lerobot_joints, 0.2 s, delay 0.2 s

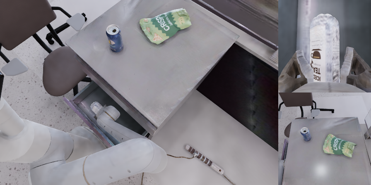R joints -30 66 74 126 -81 34 3, 271 67 -457, 1 50 -86, 100 -3 0, 94. Camera 230 -327 676, 27 24 -93, 67 -74 0
{"j1.pos": -29.5, "j2.pos": 66.1, "j3.pos": 73.9, "j4.pos": 125.6, "j5.pos": -80.9, "j6.pos": 33.6, "j7.pos": 3.2, "grip.pos": 51}

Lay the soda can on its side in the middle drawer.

{"j1.pos": -29.9, "j2.pos": 48.2, "j3.pos": 80.0, "j4.pos": 129.8, "j5.pos": -60.3, "j6.pos": 32.1, "j7.pos": -0.8, "grip.pos": 51}
